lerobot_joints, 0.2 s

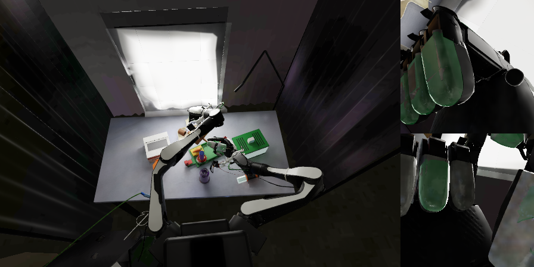R joints -31 -38 30 82 32 -23, 401 -65 288, 60 57 56, -73 10 68, 37, tips 47 103 70, 48 41 74, 23 73 8, 36 71 -7, 49 71 -22. L joints -8 -123 115 53 89 0, 529 -27 243, 0 -22 -98, 84 53 -12, 6, tips 29 -89 73, 28 -54 75, 18 -73 13, 35 -70 1, 50 -70 -13. Camera -133 8 1280, 51 -2 -86, -9 -100 -2
{"right_j1.pos": -30.6, "right_j2.pos": -38.0, "right_j3.pos": 30.5, "right_j4.pos": 82.1, "right_j5.pos": 31.7, "right_j6.pos": -22.7, "right_grip.pos": 38, "right_thumb_x.pos": 47.2, "right_thumb_y.pos": 102.7, "right_thumb_z.pos": 70.4, "right_index_x.pos": 48.1, "right_index_y.pos": 40.6, "right_index_z.pos": 73.7, "right_middle_x.pos": 23.2, "right_middle_y.pos": 72.7, "right_middle_z.pos": 8.4, "right_ring_x.pos": 36.4, "right_ring_y.pos": 71.4, "right_ring_z.pos": -7.2, "right_little_x.pos": 49.0, "right_little_y.pos": 71.2, "right_little_z.pos": -21.6, "left_j1.pos": -8.0, "left_j2.pos": -122.5, "left_j3.pos": 115.0, "left_j4.pos": 53.4, "left_j5.pos": 88.7, "left_j6.pos": 0.5, "left_grip.pos": 7, "left_thumb_x.pos": 29.0, "left_thumb_y.pos": -89.3, "left_thumb_z.pos": 72.7, "left_index_x.pos": 27.7, "left_index_y.pos": -54.2, "left_index_z.pos": 74.6, "left_middle_x.pos": 17.7, "left_middle_y.pos": -73.1, "left_middle_z.pos": 12.6, "left_ring_x.pos": 34.7, "left_ring_y.pos": -70.1, "left_ring_z.pos": 1.3, "left_little_x.pos": 50.5, "left_little_y.pos": -70.4, "left_little_z.pos": -13.2}

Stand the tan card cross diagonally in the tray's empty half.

{"right_j1.pos": -29.2, "right_j2.pos": -35.2, "right_j3.pos": 32.0, "right_j4.pos": 83.0, "right_j5.pos": 28.8, "right_j6.pos": -30.5, "right_grip.pos": 47, "right_thumb_x.pos": 47.2, "right_thumb_y.pos": 102.4, "right_thumb_z.pos": 70.3, "right_index_x.pos": 48.0, "right_index_y.pos": 41.1, "right_index_z.pos": 73.5, "right_middle_x.pos": 23.2, "right_middle_y.pos": 72.7, "right_middle_z.pos": 8.4, "right_ring_x.pos": 36.4, "right_ring_y.pos": 71.4, "right_ring_z.pos": -7.2, "right_little_x.pos": 49.0, "right_little_y.pos": 71.2, "right_little_z.pos": -21.7, "left_j1.pos": -8.0, "left_j2.pos": -122.5, "left_j3.pos": 115.0, "left_j4.pos": 53.4, "left_j5.pos": 88.7, "left_j6.pos": 0.5, "left_grip.pos": 0, "left_thumb_x.pos": 29.0, "left_thumb_y.pos": -89.5, "left_thumb_z.pos": 72.8, "left_index_x.pos": 27.7, "left_index_y.pos": -54.0, "left_index_z.pos": 74.7, "left_middle_x.pos": 17.7, "left_middle_y.pos": -73.1, "left_middle_z.pos": 12.5, "left_ring_x.pos": 34.7, "left_ring_y.pos": -70.1, "left_ring_z.pos": 1.3, "left_little_x.pos": 50.5, "left_little_y.pos": -70.4, "left_little_z.pos": -13.2}
